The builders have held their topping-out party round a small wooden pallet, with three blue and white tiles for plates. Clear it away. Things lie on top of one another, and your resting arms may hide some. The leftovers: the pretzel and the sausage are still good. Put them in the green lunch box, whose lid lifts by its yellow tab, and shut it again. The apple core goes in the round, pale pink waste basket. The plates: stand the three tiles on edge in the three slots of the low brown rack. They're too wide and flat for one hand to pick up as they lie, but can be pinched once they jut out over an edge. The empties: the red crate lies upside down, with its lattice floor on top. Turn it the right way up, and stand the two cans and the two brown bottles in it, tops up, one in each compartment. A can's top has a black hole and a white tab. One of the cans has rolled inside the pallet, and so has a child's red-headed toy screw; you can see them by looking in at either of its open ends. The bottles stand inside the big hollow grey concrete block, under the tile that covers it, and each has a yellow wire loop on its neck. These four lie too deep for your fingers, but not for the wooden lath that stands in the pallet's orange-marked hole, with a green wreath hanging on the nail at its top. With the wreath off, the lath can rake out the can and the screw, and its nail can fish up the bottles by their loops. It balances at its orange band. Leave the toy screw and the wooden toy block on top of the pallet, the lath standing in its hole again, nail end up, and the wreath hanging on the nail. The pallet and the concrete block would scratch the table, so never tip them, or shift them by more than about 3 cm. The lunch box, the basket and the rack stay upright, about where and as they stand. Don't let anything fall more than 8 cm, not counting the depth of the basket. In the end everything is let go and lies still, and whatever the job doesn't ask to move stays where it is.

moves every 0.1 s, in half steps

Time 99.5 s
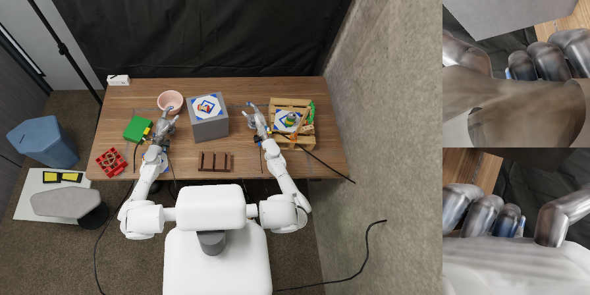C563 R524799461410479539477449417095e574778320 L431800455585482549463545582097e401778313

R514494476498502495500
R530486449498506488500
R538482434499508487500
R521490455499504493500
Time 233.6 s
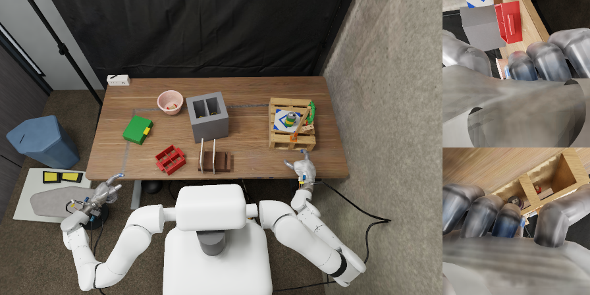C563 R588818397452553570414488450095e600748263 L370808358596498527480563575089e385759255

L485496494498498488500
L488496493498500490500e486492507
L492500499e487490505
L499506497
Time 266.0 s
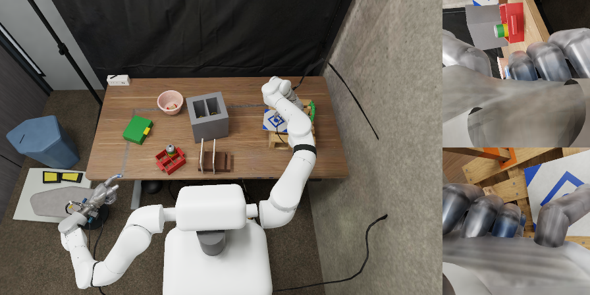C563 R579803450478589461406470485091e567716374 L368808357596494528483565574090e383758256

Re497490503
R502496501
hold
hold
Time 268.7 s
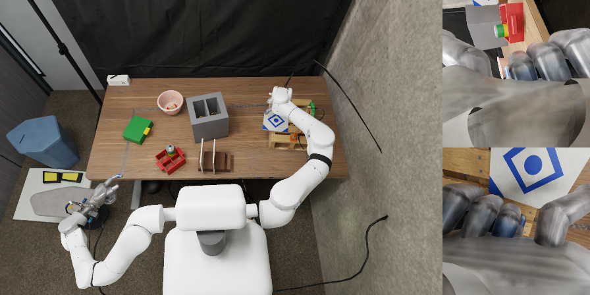C563 R566806465483596476433471432092e585717364 L368808357596494528483565574090e383758256

R498512499
R498512499
R498512499
R496512500
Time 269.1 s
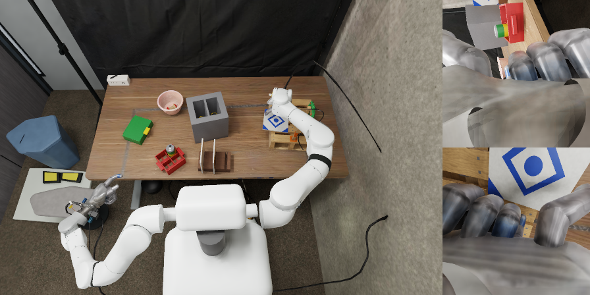C563 R566808465483596476433471432092e585718364 L368808357596494528483565574090e383758256

R496510498
R496512498
R497514501
R496510500
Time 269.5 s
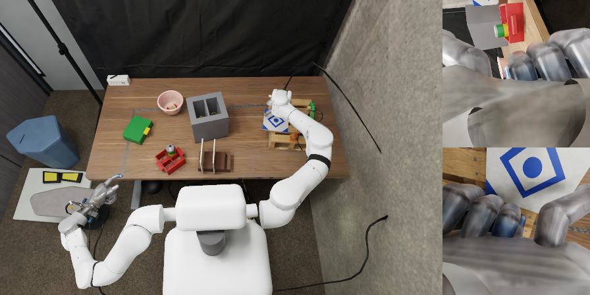C563 R566810465483596476433471432092e585719364 L368808357596494528483565574090e383758256

R496508500
R497508501
R498510499
R498510499
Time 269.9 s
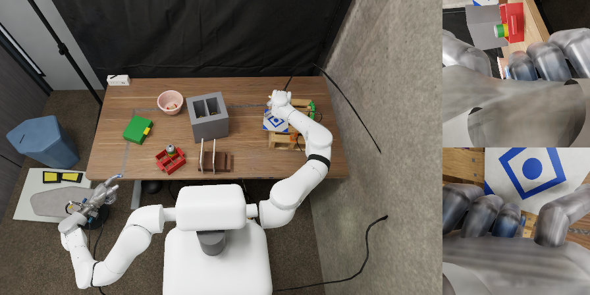C563 R566811465483596476433471432092e584720364 L368808357596494528483565574090e383758256

R496510500
R496510500
R496510498
R500500500
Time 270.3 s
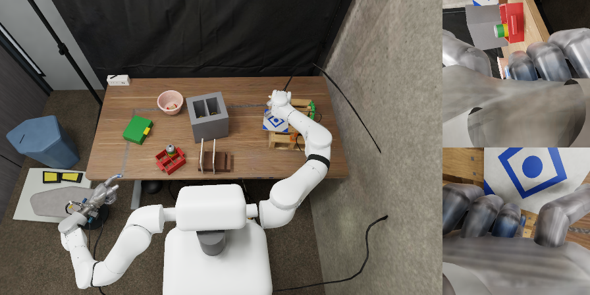C563 R566811466483596476433471432092e584720365 L368808357596494528483565574090e383758256

hold
hold
hold
hold
R499502493
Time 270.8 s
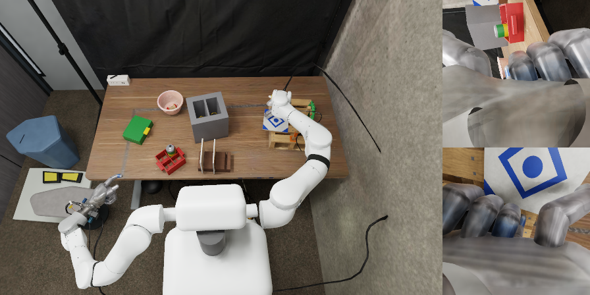C563 R566811465483596476433471432092e585720364 L368808357596494528483565574090e383758256

R498504488
R500504474
R502504460
R500504452
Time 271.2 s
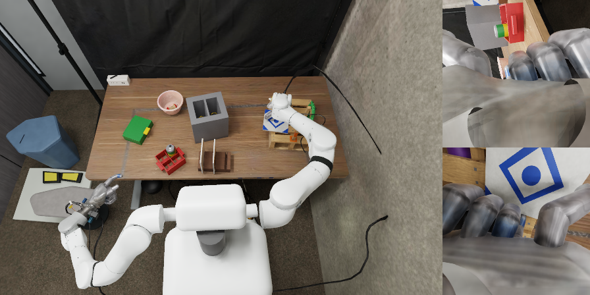C563 R566811461483596476433471432092e588720362 L368808357596494528483565574090e383758256

R495506450
R495506450
R495508448
R496510446
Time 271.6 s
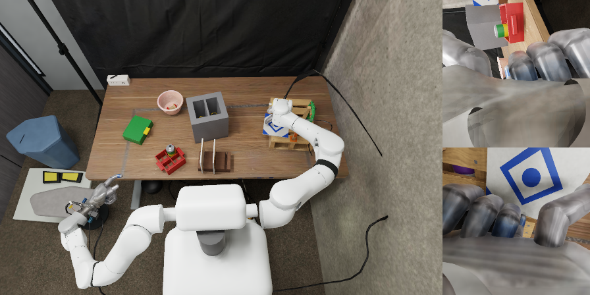C563 R566810453483596477433472432092e594719357 L368808357596494528483565574090e383758256

R496510446
R497512445
R497512445
R496512442
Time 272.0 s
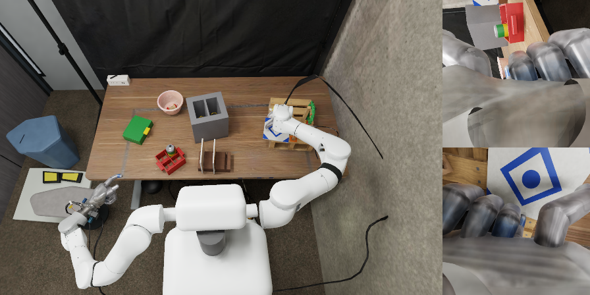C563 R565810445483596478433472431092e598719352 L368808357596494528483565574090e383758256

R496514442
R496514442
R495514444
R496514457
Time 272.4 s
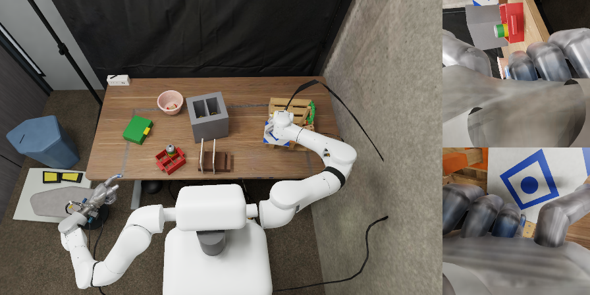C563 R565810437484596478433473431092e601718347 L368808357596494528483565574090e383758256

R498514473
R499514482
R498484488
R499452493
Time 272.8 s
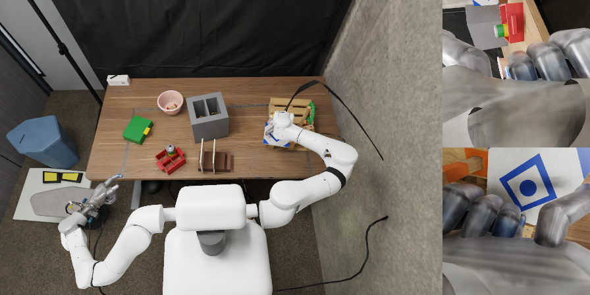C563 R565810435483596476433471432092e602718347 L368808357596494528483565574090e383758256

R502458501
R503476508
R501500498
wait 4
R480504518
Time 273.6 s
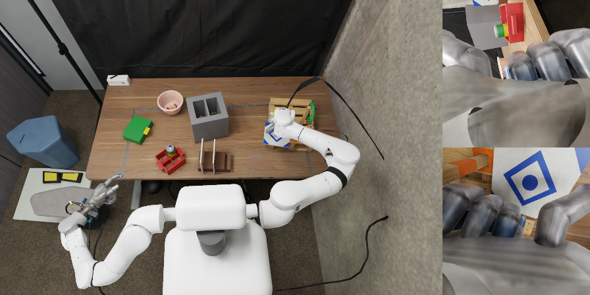C563 R564805435483595475433471432092e602716348 L368808357596494528483565574090e383758256

R461508538
R450510547
R458512543
R474526526
